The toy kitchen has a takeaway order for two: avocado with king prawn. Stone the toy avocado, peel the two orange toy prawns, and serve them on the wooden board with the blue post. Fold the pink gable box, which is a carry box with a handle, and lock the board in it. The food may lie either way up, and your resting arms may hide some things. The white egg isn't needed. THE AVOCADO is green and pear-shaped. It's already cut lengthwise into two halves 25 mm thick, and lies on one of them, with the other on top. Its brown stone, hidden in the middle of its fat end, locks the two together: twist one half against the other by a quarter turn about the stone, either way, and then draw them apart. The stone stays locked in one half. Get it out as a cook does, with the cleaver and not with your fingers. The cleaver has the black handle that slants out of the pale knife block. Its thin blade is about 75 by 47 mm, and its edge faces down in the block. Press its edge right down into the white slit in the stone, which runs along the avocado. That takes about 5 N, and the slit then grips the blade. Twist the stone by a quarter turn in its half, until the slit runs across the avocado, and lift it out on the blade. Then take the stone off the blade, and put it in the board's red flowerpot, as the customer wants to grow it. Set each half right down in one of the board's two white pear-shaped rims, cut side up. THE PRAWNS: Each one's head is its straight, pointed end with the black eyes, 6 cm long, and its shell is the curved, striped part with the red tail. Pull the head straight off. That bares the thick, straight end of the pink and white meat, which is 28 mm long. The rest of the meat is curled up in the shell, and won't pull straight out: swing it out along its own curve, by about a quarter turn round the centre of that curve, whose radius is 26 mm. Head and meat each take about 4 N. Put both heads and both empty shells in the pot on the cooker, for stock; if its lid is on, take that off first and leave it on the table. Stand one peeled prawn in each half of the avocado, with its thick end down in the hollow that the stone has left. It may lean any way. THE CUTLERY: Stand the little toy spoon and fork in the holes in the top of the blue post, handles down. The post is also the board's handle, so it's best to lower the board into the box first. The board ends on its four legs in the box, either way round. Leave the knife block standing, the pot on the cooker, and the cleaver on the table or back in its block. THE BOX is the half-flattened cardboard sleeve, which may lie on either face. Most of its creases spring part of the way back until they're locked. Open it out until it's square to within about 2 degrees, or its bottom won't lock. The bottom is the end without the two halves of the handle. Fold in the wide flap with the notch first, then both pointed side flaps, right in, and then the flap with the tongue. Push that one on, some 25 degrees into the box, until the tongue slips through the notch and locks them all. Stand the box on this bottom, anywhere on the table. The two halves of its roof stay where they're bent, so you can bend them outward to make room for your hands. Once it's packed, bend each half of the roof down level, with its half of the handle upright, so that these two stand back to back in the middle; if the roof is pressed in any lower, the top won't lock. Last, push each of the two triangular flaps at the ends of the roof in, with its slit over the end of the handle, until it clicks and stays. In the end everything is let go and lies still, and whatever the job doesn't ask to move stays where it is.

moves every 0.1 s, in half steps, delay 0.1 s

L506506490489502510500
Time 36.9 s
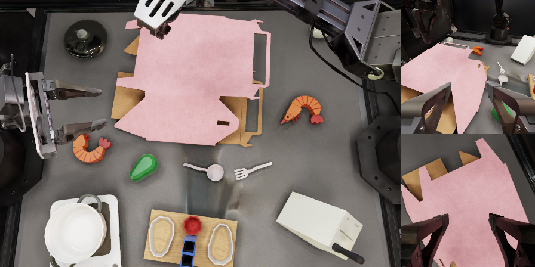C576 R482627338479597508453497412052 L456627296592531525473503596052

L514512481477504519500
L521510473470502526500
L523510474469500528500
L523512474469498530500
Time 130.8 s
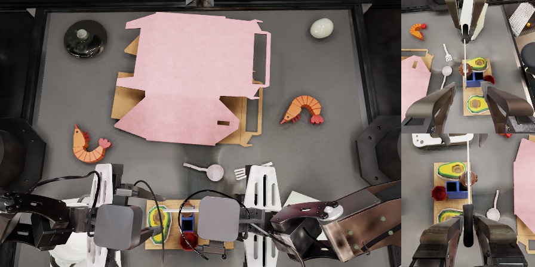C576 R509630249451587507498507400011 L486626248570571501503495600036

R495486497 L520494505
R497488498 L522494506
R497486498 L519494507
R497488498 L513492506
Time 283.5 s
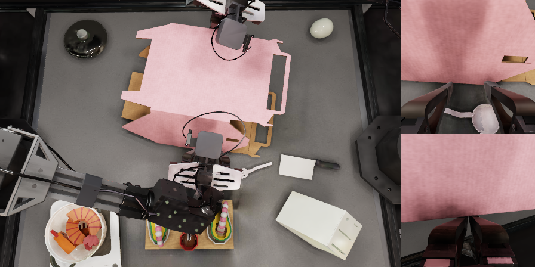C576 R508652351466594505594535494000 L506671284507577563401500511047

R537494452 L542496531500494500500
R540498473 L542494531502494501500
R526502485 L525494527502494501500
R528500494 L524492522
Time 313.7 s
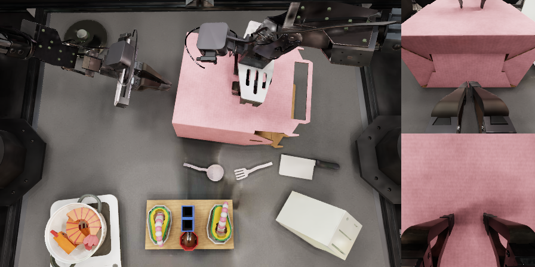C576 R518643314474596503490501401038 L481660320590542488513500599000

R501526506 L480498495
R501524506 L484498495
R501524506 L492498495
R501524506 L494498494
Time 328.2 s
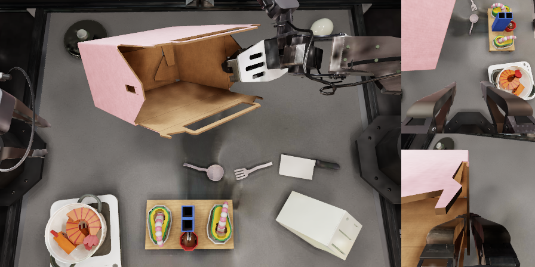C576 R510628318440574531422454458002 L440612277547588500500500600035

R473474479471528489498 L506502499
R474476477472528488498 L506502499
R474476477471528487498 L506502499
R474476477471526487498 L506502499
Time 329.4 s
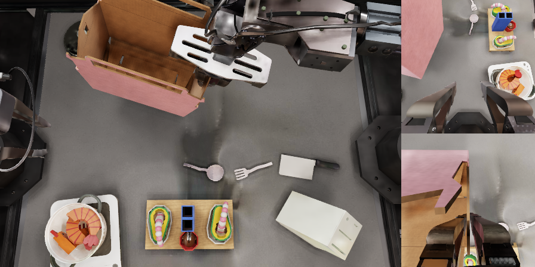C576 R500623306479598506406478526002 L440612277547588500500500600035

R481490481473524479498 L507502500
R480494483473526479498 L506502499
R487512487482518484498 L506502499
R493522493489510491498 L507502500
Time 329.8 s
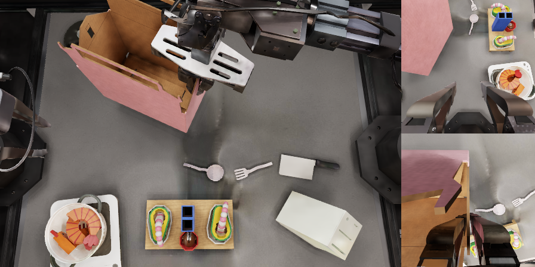C576 R498625303493599492409497541002 L440612277547588500500500600035

R495526497495506497498 L506502499
R497516501 L506502499
R499514502 L506502499
R501514503 L506502499
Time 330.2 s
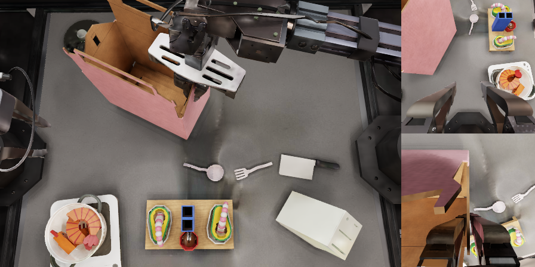C576 R497629302494599490410499543002 L440612277547588500500500600035

R502514501 L506502499
R502510501 L507500500
R502508504 L506502499
R501510503 L507502500
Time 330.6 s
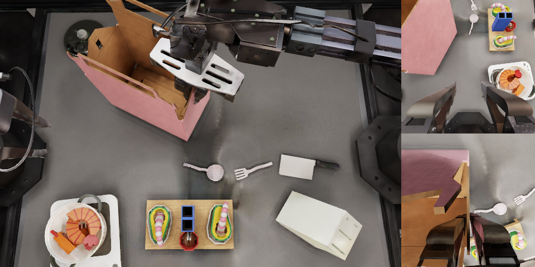C576 R497633302494599490410499543002 L440612277547588500500500600035

R502510504 L506502499
R501508503 L506502499
L506502499
R502498504 L506502499
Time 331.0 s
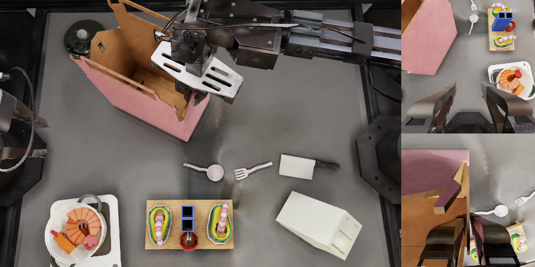C576 R497635302494599490410499544002 L440612277547588500500500600035

R502494504 L506502499
R502494504 L506502499
R502494504 L506502499
R501494503 L506502499
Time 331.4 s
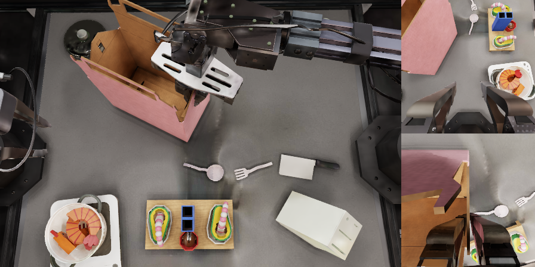C576 R497635302494599490410499544002 L440613277547588500500500600035

R502492504 L506500499
R502494504 L506500499
R502494504 L504502500
R502492504 L504500500
R502494504 L504500500
R502492504
R502492504 L506500499
R502494501 L504500498
R501494503 L504500500
R502494504 L504500498
R502492504 L504500500
R502494501 L504500500
R502492501 L504500498
R502492504 L504500498
R500492504 L504500500
R502494501 L504500500
R502494501 L504500500
R502494501500500500534 L517478515499508497500
R502492504500500500534 L528454531497516493500
R502494504500500500525 L532444543496516491500
R502494504500500500506 L537444547496518491500
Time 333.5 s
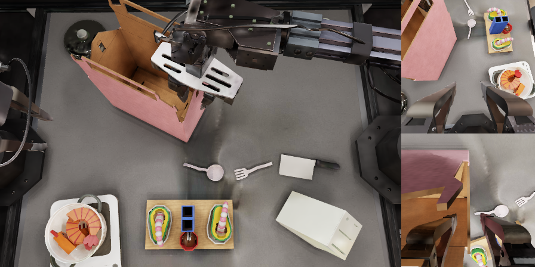C576 R497635302494599490410499544035 L443605282551586495511500599035

R501492503 L542446547495520490500
R501492503 L541452544494518491500
R499468506 L543458548494522491500
R497444505501502503500 L548462551493526489500
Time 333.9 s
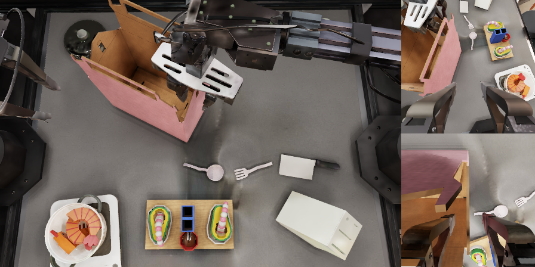C576 R497634302495599490410500543035 L450597291554583487525499597035

R494438506 L542470547494522491500
R495430504 L541482551493522489500
R498424503 L547492553494528487500
R501436503 L538494545493520489500
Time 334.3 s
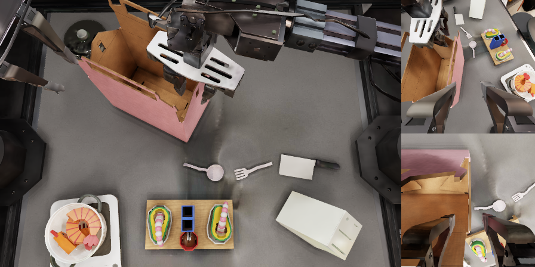C576 R496624302495599490410500544035 L457595300557579477539499592035

R501432503504496505500 L529520532493514493500
R498420503505492508500 L522538521494514494500
R500432504505492508500 L518536513495510497500
R500432507509484515500 L508540505496504500500
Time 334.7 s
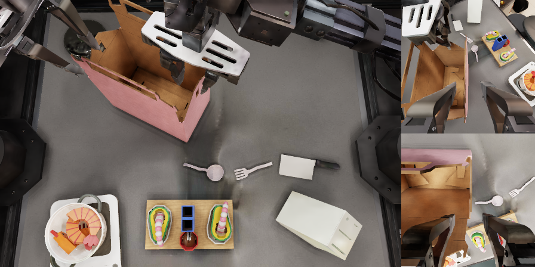C576 R496614303492599491409496540035 L461599305557577472546499589035

R499426513516474524500 L501542498
R498416515519470530500 L500546496
R499412516519468533500 L499548497
R500420519522468530500 L499530497
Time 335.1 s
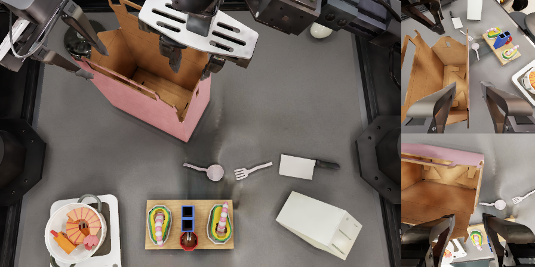C576 R495604306479598498405480522035 L461606305557577472546499589035

R500428519521468527500 L500516496
R499436521522468525500 L500508496
R501440522523468524500 L499506497
R501446522525468520500 L500506496
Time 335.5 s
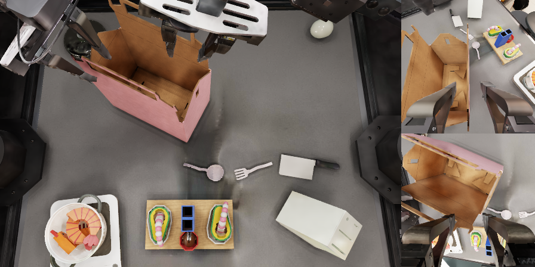C576 R494597308468595504405468501035 L461607305557577472546499589035

R502450523526468519500 L499504494
R501456524527468517500 L499506494
R501456524529468518500 L499504494
R502460527530468516500 L499504494
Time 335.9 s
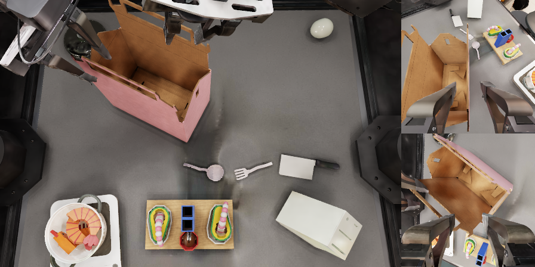C576 R492592311458590510411461476035 L461607305557577472546499589035

R500462526529468513500 L499504497
R500466526530470512500 L500504496
R501470524531470510500 L500504496
R501472524532470508500 L500504496
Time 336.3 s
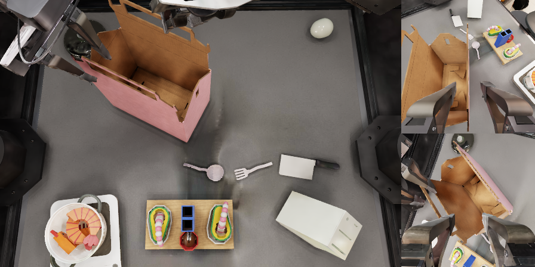C576 R491589315451586516420463452035 L461607305557577472546499589035

R501476524532470508500 L500504496
R501480524532468506500 L499504494
R500486526533470504500 L500504496
R500492526532470501500 L499504494
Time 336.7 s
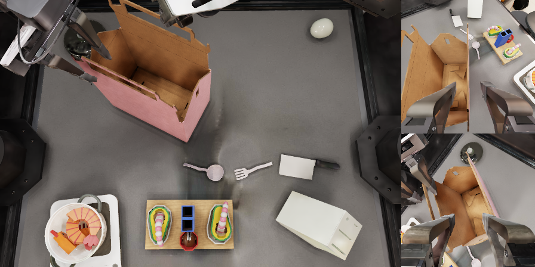C576 R490590319446581522434476429035 L461607305557577472546499589035

R501496522532470501500 L498504496
R501502524533470499500 L500504496
R501506524533470499500 L500504496
R501518522529474499500 L499506494
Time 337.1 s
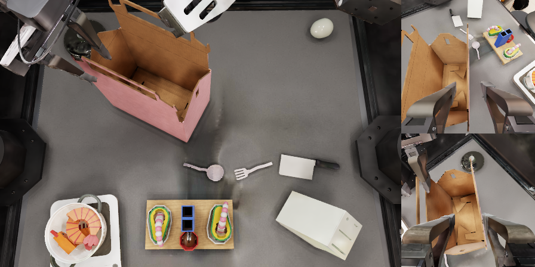C576 R489593322444579526448491415035 L461607305557577472546499589035

R500528519524478499500 L500504496
R502518515516486501500 L499506494
R504510509510494504500 L499504494
R504508505504498505500 L499504497
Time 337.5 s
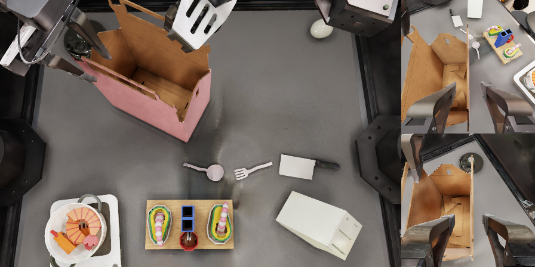C576 R489601324443578528457501410035 L461607305557577472546499589035

R504506505503500507500 L500504496
R503502502501502506500 L499504494
R505496503 L499504494
R505494503 L500504496
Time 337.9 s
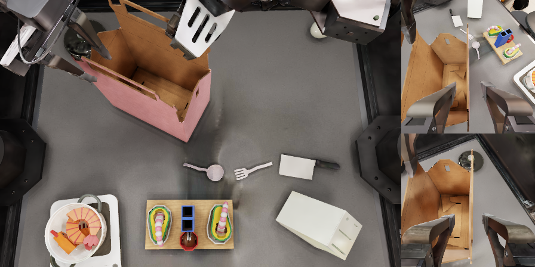C576 R489606324443578528457501410035 L461607305557577472546499589035

R505496503 L499504494
R503496502 L499504494
R504496505 L500504496
R504488505501502506500 L499504494
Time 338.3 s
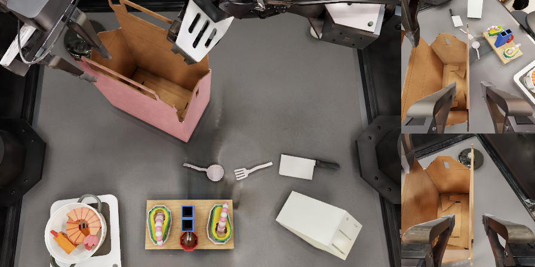C576 R489608324443578528457501410035 L461607305557577472546499589035

R503484502 L500504496
R504480505 L500502496
R503480502 L499504494
R502476504501500506500 L500504496
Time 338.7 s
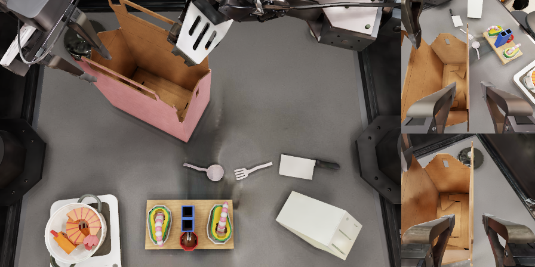C576 R489609324444578528457501410035 L461607305557577472546499589035

R502480504 L499504494
R503478502 L500504496
R502478504 L500504496
R502476504 L500502496
R502478504501502506500 L500504496
R503478502 L500504496
R502478504 L499504494
R503478502 L499504494
R503480502 L500504496
R503476502 L500504496
R503478502 L500502496
R504476505 L500504496
R503478502 L499504494
R503478502501500506465 L500502496497502501464
R503478502501500506465 L500504496497500501464
R503480502501500506479 L500504496497502501478
R503480502 L500504496
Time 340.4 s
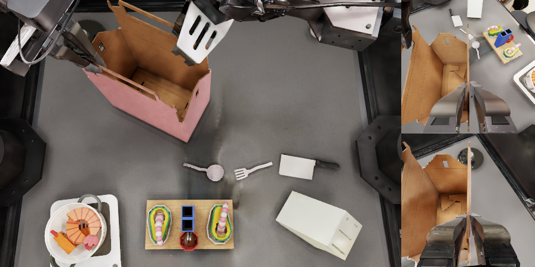C576 R489609324443577528457501410003 L461607305557577472546499589002

R503480502 L499504494
R501478503 L499504494
R502480501 L500502496
R502478501 L500502496
R502480501 L500504496
R502478501 L500502496
R511482521489500510498 L490506478509502494498
R518490539478502517498 L481510462522502488498
R527498555471502520498 L474520451531502484498
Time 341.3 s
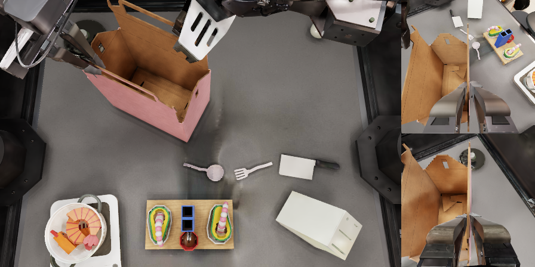C576 R490608326440577523457493410003 L460607303560576476545492589002

R529504556466502521498 L472526450534502483498
R524518548464502520498 L475536449536502484498
R520526543465500518498 L478538456533502485498
R512522526475500510498 L486528470521500492498
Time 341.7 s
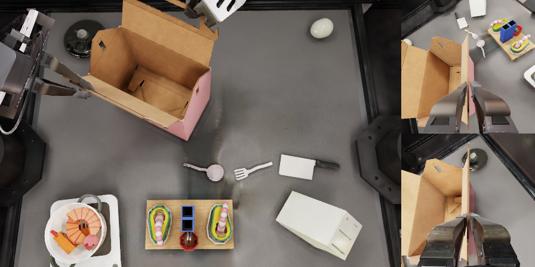C576 R494611336432573508458471414002 L455611294569572492543468584002

R509528520478500510498 L488530474519500493498
R508532517478500510498 L490534475520500491498
R510538518476500509498 L489534477520500491498
R504528512482498506498 L493526484512500496498
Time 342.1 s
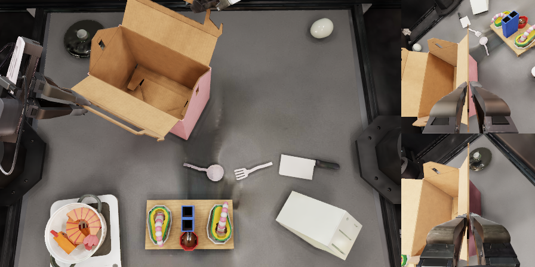C576 R496615340426568499461456419002 L453616290574568502541454579002

R505526510486498503498 L495524490509500496498
R505526510488498504498 L495526490508500498498
R505526508488498504498 L496526488508500498498
R503526507489498503498 L495524490508500498498
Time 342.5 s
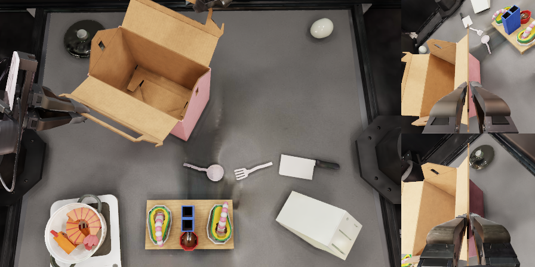C576 R497617341424565494463450422002 L452618288576565506539448576002

R505526508489500503498 L495524490508500498498
R505524508488498504498 L495524490508500498498
R504524505489498503498 L496522491507500500498
R502518504493498500498 L499518494
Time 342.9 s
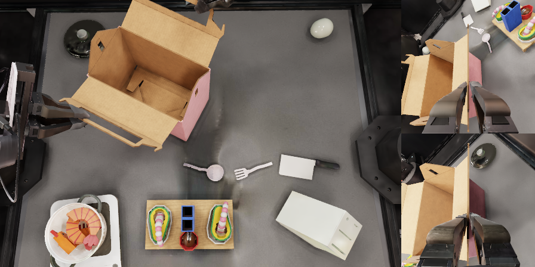C576 R497619342422562491464445425002 L452620287577563509538443573002

R502514501 L498514496
R503512502 L499512497
R502510501 L499512497
R502510501 L499510497
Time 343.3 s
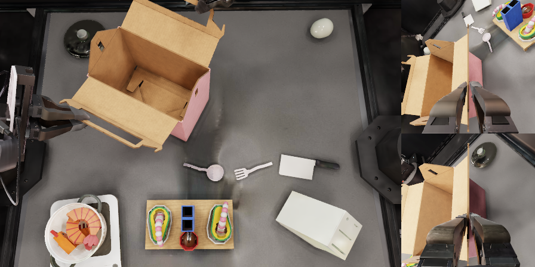C576 R497620343422562491464444425002 L451621287578562510537443573002

R503512502 L499510497
R502510501 L499510497
R502510501 L499510497
R502514501 L499512497
R502512501 L499510497
R502510501 L499512497
R502512501 L499510497
R503510502 L499512497
R502510501 L499512497
R500506500 L499510497
R501506498 L499510497
L499512497
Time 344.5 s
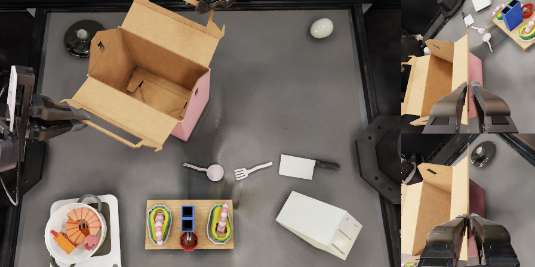C576 R498620343423563490464444425007 L451621287578562509537443573007

R503504499 L499510497
R501506498 L499512497
R501506498 L499512497
R500506500 L499510497
R500504500 L499512497
L499512497
R503504499 L499510497
L499512497
L499512497
R501504498500500500538 L499512497499502502538
R501504498500500500538 L499510497499500502538
R500502500500500500528 L499510497499500502528
R498498499500500500508 L501508498499500502508
L501508498
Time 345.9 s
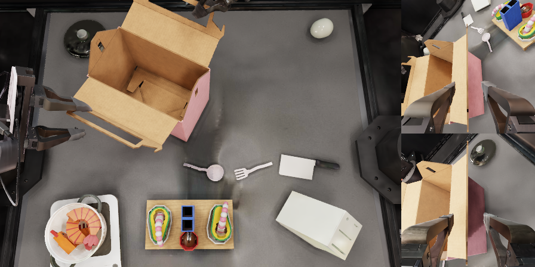C576 R498621342423563490464444425039 L451621287578562509538442573039

L501508498
L500508500
R497496498 L501508498
R497496501 L500508500
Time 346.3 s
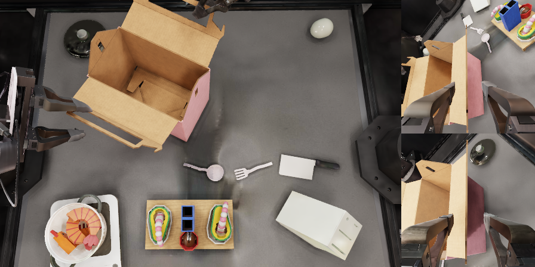C576 R498621342423563490464444425039 L451621286578562509538442572039

R504466517 L495480485
R512436531501500503500 L488450469500498500500
R521422511508494498500 L498438461498494499500
R529424483511488493500 L509444466496486500500
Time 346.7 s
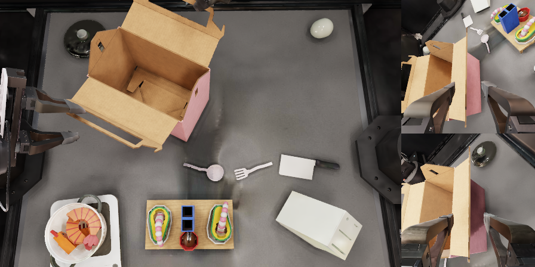C576 R500615345424564489464445425039 L450616282577563509536445575039

R527424465514484492500 L516458477496482502500
R525432445516478489500 L520470482495478504500
R527442434517476484500 L527474484492474505500
R522454434516478486500 L527478484493478503500
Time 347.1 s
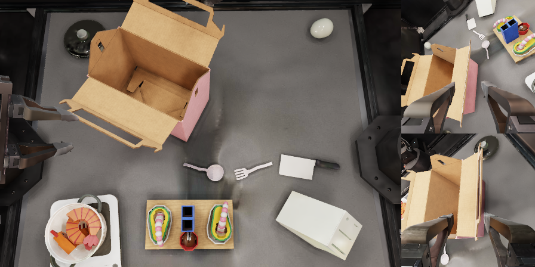C576 R506606336433573485469455416039 L452610278573566516525452584039

R526468431514478485500 L527480484492476505500
R531482427515476483500 L528480482489472503500
R529486438514480485500 L524482484492476502500
R529500434512478484500 L526484481492476502500
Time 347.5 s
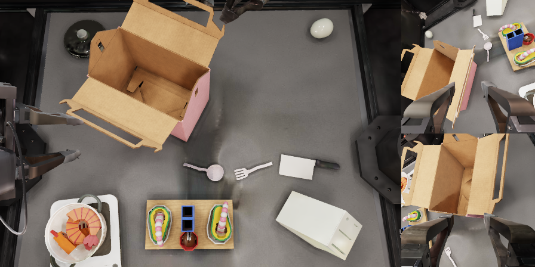C576 R511604326442580483476464410039 L456608276569570521514459590039

R533512428514476481500 L529484480489472503500
R530514436512480484500 L525488483491476504500
R528522435513478482500 L524490484491478504500
R533528436513478482500 L525488483489474503500
